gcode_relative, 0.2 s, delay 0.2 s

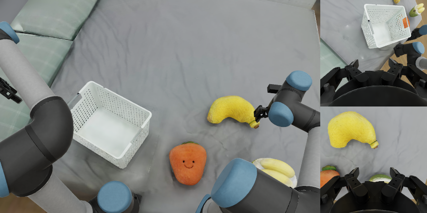R 473 -263 209, -1 1 -100, 14 -99 -1, 85. L 224 724 345, 0 -46 -89, -50 -77 40, 85. Camera -150 36 1180, 50 14 -86, 28 -96 0

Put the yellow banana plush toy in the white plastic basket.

T1 G91 G1 X19.8 Y4.9 Z-24.0 A0.0 B0.0 C8.5 S85.0
